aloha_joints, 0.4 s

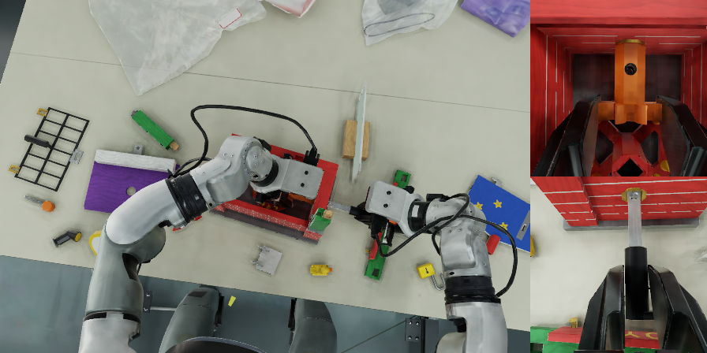R joints -49 -60 38 22 26 7 74, 300 -157 52, 7 68 -73, 99 -12 -2, 15. L joints -80 27 -64 25 -20 35 -62, 315 -34 46, -6 -49 -87, -99 12 -1, 36. Camera 141 -16 837, 24 4 -97, 17 -98 0
[-1.398, 0.468, -1.120, 0.432, -0.347, 0.611, -1.088, 0.44, -0.851, -1.051, 0.670, 0.392, 0.456, 0.117, 1.290, 0.18]

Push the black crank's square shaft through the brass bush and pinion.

[-1.398, 0.468, -1.120, 0.432, -0.347, 0.614, -1.088, 0.41, -0.865, -1.037, 0.680, 0.351, 0.452, 0.168, 1.265, 0.15]
